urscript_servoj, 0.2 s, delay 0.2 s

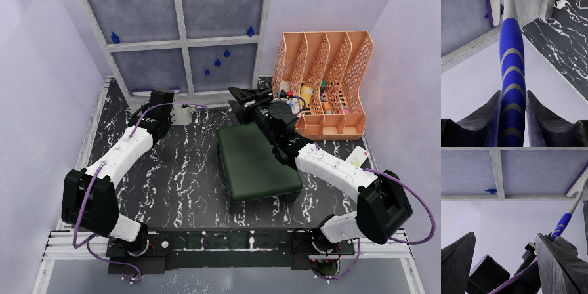R joints 37 82 55 26 10 91, 376 -12 314, 89 45 -2, -2 0 -100, 52. L joints -19 84 64 -22 -27 75, 409 279 203, 77 23 -60, -61 -4 -79, 18. Camera -161 32 936, 50 0 -87, -1 -100 0
servoj([0.6517, 1.4239, 0.9573, 0.4456, 0.1765, 1.5958]) # right
rq_move(109) # right
servoj([-0.3243, 1.4746, 1.1177, -0.3793, -0.4742, 1.3023]) # left
rq_move(203) # left

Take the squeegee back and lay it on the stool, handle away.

servoj([0.6909, 1.4688, 0.9715, 0.5210, 0.1553, 1.2173]) # right
rq_move(108) # right
servoj([-0.3337, 1.3362, 1.0955, -0.5616, -0.3360, 1.1670]) # left
rq_move(255) # left
